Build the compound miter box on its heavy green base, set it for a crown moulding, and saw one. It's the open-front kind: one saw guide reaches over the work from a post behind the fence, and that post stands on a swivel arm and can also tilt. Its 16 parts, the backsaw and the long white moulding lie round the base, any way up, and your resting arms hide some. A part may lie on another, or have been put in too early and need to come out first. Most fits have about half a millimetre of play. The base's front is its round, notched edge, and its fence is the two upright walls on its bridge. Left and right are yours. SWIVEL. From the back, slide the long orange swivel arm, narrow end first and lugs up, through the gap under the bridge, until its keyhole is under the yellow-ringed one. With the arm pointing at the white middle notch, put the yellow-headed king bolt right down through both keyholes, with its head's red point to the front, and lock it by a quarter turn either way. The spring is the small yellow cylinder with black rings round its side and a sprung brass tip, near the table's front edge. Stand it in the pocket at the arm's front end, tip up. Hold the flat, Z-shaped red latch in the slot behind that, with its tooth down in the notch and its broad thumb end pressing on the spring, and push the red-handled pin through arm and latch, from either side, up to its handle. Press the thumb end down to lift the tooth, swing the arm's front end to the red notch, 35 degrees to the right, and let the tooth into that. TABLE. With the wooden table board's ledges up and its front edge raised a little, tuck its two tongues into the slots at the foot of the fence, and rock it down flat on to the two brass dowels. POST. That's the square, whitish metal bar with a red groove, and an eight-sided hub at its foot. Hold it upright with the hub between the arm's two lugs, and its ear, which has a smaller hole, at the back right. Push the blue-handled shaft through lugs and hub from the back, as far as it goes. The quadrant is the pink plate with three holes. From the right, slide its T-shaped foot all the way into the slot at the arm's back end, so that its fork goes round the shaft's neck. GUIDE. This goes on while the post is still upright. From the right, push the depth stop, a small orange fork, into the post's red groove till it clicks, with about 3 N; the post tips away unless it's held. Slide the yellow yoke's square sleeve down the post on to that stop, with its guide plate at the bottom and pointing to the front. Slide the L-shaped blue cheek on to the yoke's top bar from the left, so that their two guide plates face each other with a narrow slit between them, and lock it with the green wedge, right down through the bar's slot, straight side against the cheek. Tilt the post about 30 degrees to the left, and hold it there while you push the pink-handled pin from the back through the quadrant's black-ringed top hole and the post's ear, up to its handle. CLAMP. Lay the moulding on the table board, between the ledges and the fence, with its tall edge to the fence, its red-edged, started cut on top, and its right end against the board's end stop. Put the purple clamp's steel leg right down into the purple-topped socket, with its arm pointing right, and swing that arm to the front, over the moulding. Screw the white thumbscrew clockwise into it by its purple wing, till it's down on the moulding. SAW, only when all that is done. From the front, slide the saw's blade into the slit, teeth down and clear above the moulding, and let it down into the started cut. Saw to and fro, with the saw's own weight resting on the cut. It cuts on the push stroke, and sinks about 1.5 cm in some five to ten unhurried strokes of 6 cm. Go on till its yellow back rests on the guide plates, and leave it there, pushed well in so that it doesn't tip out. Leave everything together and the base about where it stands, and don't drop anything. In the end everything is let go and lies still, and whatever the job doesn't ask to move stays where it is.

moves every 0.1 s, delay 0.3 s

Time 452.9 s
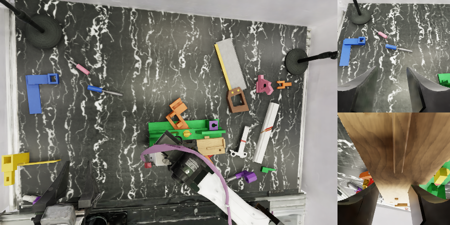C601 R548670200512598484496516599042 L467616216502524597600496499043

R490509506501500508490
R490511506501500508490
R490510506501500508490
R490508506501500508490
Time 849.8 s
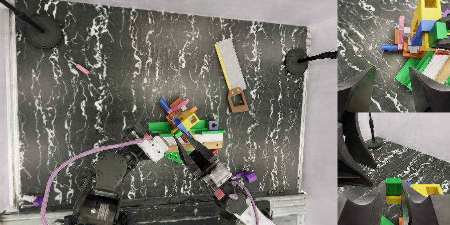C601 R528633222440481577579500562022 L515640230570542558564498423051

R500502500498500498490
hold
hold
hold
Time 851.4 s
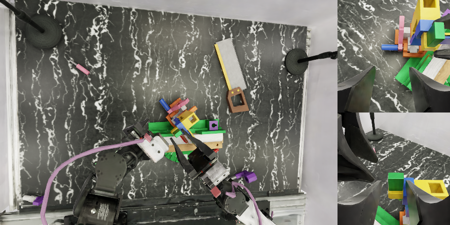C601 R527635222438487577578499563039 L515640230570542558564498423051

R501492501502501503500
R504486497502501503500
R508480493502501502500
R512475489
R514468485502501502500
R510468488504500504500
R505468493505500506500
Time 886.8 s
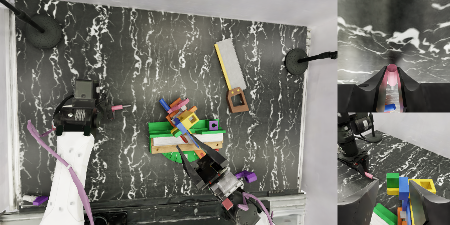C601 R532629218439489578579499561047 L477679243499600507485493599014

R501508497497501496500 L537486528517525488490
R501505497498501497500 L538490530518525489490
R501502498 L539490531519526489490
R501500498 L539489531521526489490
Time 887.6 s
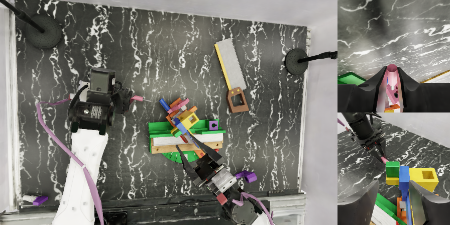C601 R532634217439497579579498561047 L497672254521594525522470593014

R501496500 L540487526524526491490
R500498500 L540487524525526491490
L538487522525524491490
L530488519521520492490
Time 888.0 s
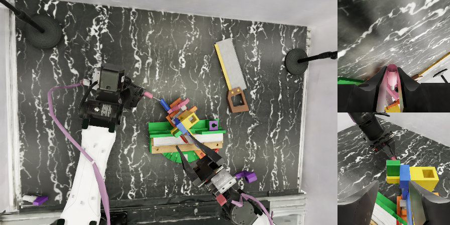C601 R533634217439497579579498561047 L507671259533589533538456581014

L527491515519517493490
L523496511516515494490
L522498508514514494490
L519499506512513495490
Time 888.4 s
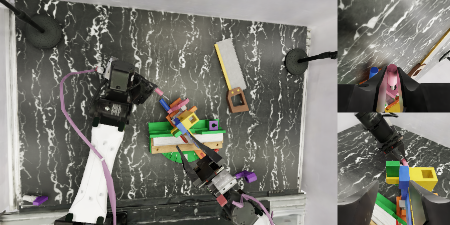C601 R533634217439497579579497561047 L516668263543581540548442566013

L517501504510511495490
L515503502509510495490
L514504501509509495490
L515504500509509496490
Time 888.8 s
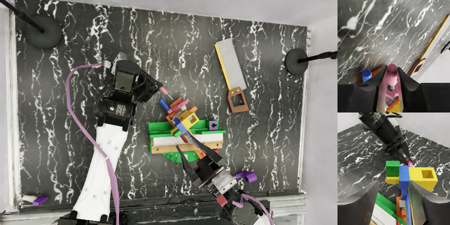C601 R533634217439497579579497561047 L520668264548577542552436557013

L515502501509508496490
L512498503508507496490
L510496504507506496490
L507495504507506496490
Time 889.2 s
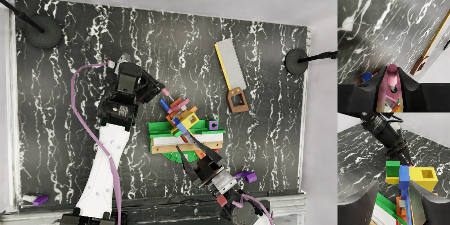C601 R533634217439497579579497561047 L522670263550575542553434553014

L506495504506505496490
L506495504506505496490
L506496504505505496490
L505496503505504496490
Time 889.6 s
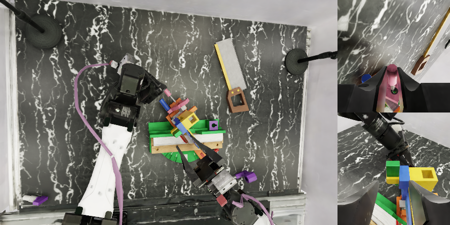C601 R533634217439497579579497561047 L524670263551575543554433552014

L503498502504503497490
hold
hold
L499499502
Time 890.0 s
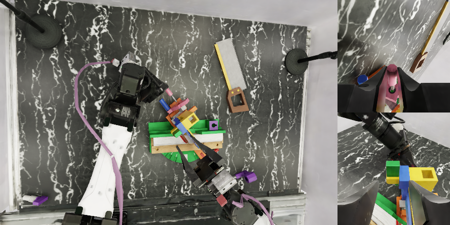C601 R533634217439497579579497561047 L525669263555571544553430547014

hold
hold
hold
R496500505
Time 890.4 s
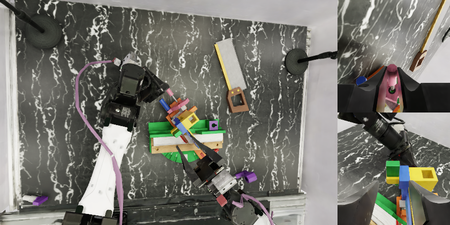C601 R533634217439497579579497561047 L526669263557570544553428545014

R492499509501499500500
R491499509
R490495512
R491491512
R491489513502500502500
R493490510
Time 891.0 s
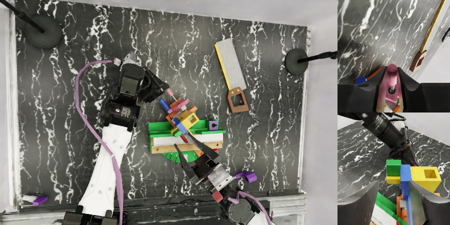C601 R531636218439499579579497561047 L526669263557570544553428545014

R494492509
R494493510
R493494511
R493495511
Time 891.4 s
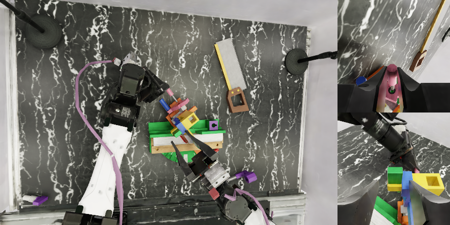C601 R529635220439498579579497561047 L526669263557570544553428545014

R495495509
R497494507
R498494506
R499495505
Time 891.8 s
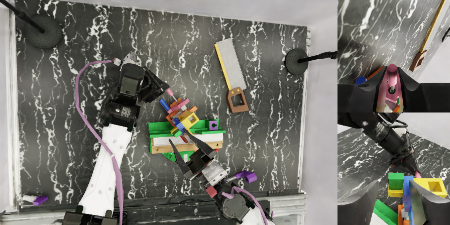C601 R527635222439498579579497561047 L526669263557570544553428545014

R499496505
R500497505
R501499504
R501502502
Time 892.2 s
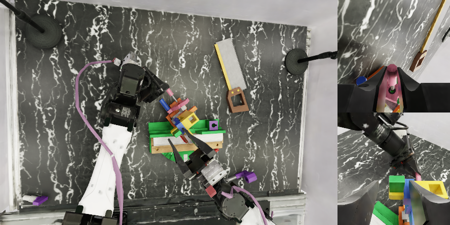C601 R526634222439497579579497561047 L526669263556570544553429545014

R500502500
R500503500
R500502500
hold
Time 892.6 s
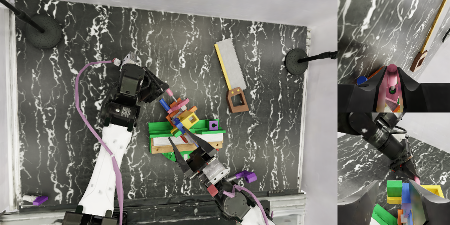C601 R527633224439496579579497561047 L526669263556570544553429546014

hold
hold
R500500500500500500494
R500500500500500500494
R500499500500500500489
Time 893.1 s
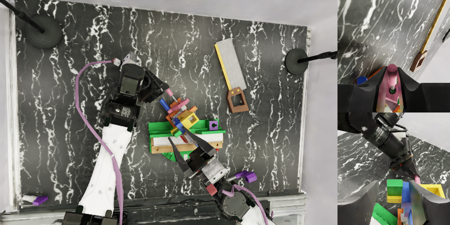C601 R527633223439497579579497561047 L526669263556570544553429546014

R500499500500500500489
R500500500500500500489
R500500500500500501489
R500500500500500501489
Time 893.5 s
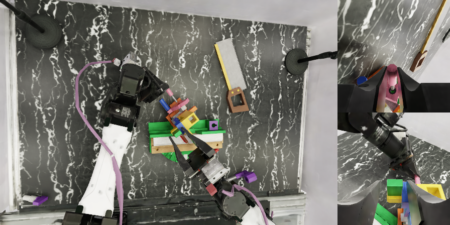C601 R527634224439497579579497561034 L526669263556570544553429546014

R500500500500500500489
R500500499500500501489
R500500500500500501489
R500500500500500501494
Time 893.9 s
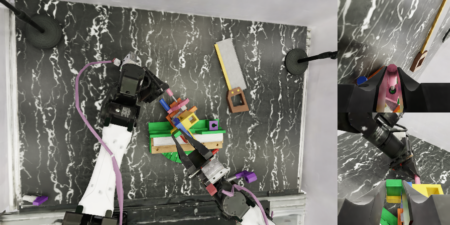C601 R527633224439497579579497561022 L526669263556570544553429546014

R500500500500500500494
R500499499500500500494
R500500500500500500504
R500500500
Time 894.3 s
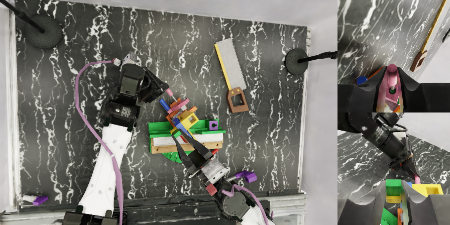C601 R527633224439497579579497561021 L526669263556570544553429546014

R500500500
R496501496502500498500
R493503493505500495500
R489505490507500493500
R487506489508500491500
R487507488509501490500
R488507489508502489500
R488508489508502489500
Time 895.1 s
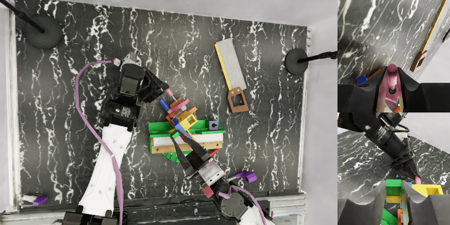C601 R524634222437496578578491562021 L526669263556570544553429546014

R488508490508502489500
R489508491508503490500
R489508491508503490500
R489509491508503490500
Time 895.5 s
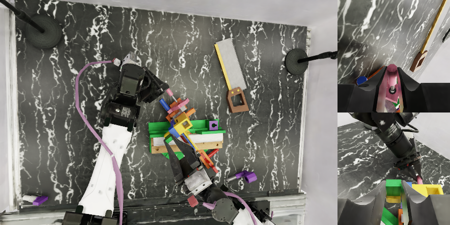C601 R520636219436497577576479562021 L526669263556570544553429546014

R490509491508503490500
R494507494506503493500
R495506495506503493500
R496505496505503494500
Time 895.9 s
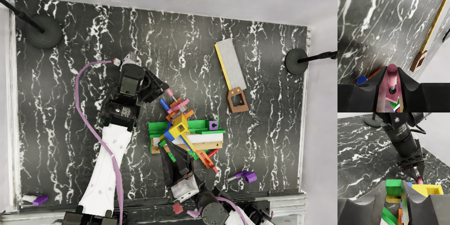C601 R516639216436497577573467560022 L526669263556570544553429546014

R495506496505503494500
R497504497504503495500
R498504498504503495500
R498504498504503495500
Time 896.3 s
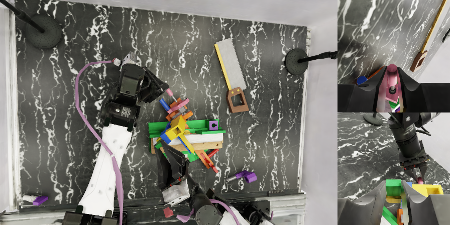C601 R514641214436497577571460558022 L526669263556570544553429546014

R497505497504503495500
R497505497504503496500
R499503499503503497500
R501501500502503498500
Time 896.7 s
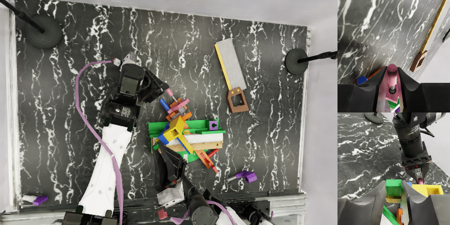C601 R513642213435498576569455557022 L526669263556570544553429546014

R502500501501503499500
R502500502501503499500
R502499502501503500500
R502499502501503500500
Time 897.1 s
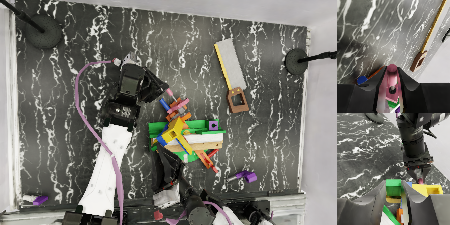C601 R512643212435498576568453556022 L526669263556570544553429546014

R502499502
R503499502
R502499501
R502500501
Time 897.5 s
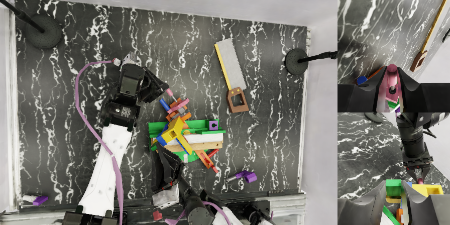C601 R512643212436497577568452555022 L526669263556570544553429546014

hold
hold
L502499498499501501490
L504500496498501502490
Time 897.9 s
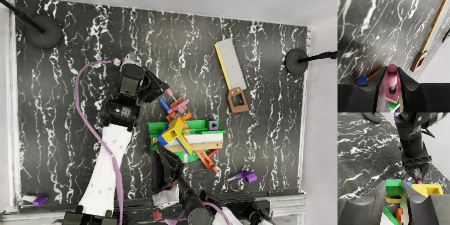C601 R512643212437497577569453554022 L526669263556570544553429546014

L504500497
L502500498
L503501498
L503501498
L503501498
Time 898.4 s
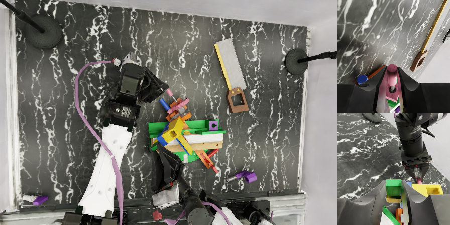C601 R512643212437497578569452554022 L525669263556571543554430547014

L503500499
L503500499
L502500500
hold
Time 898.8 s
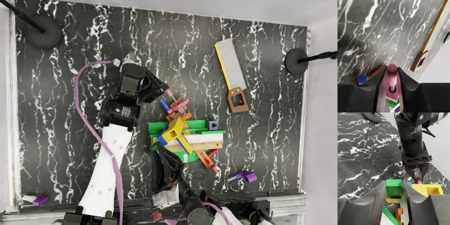C601 R512643212437497578569452554022 L526669263555572543554430547014

hold
L499501499
hold
L501500499
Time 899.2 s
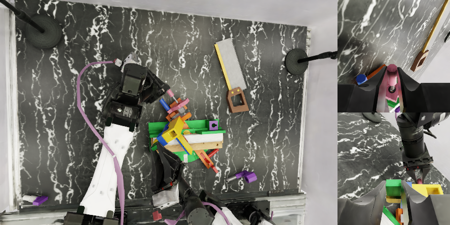C601 R512643212437497578569452554021 L526670262555572542555431547014

L501500499
L502500498
L502499498
L502499497
L501498497
L500499497
L500499496
L500499496
L501500496
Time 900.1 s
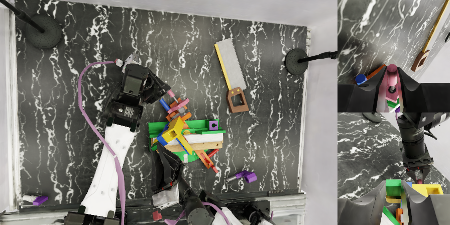C601 R512643212437497578569452554021 L527670262555572542555431547014

L501499496
L501499496
L500499496
L500499496
L500499497
L500496499
L501493499
L501492500
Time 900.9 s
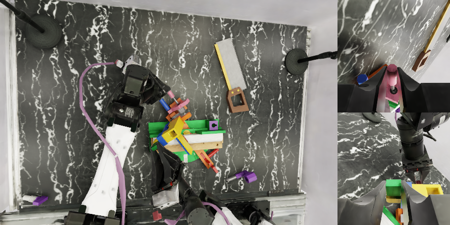C601 R512643212437497578569452554021 L527671261554573541555432548014

L501492500
L501492500
L501493500
L501495499
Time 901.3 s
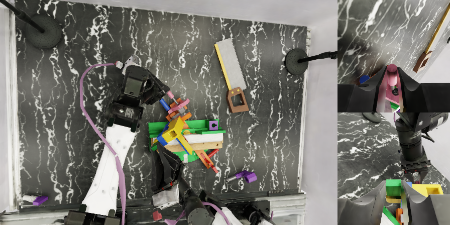C601 R512643212437497578569452554021 L527672261554573542555432548014

hold
hold
L500502499
L500502499
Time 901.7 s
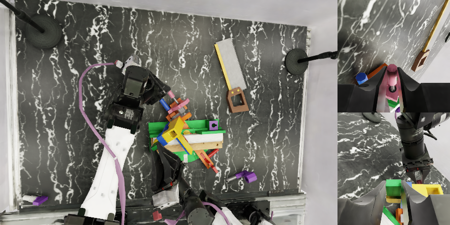C601 R512643212437497578569452554021 L527669261555572543555431546014

L500502499
L500502499
L500502499
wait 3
L501502499499501499490
L501502498
L502502498498502499490
L503503497498502499490
L504503496497503499490
L504502496497503498490
L504502497497503498490
L504502497497503498490
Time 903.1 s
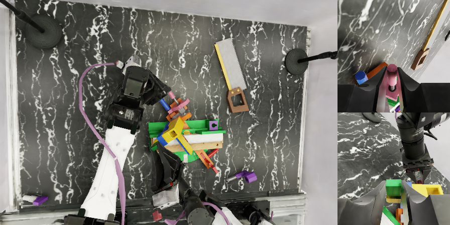C601 R512643212437497577569452554021 L527669261555572542555431547014

L504502497497503498490
L504502497497503498490
L504502497497503498490
L504502497498503498490
L504502498498503498490
L503501498499503499490
L502501498
hold
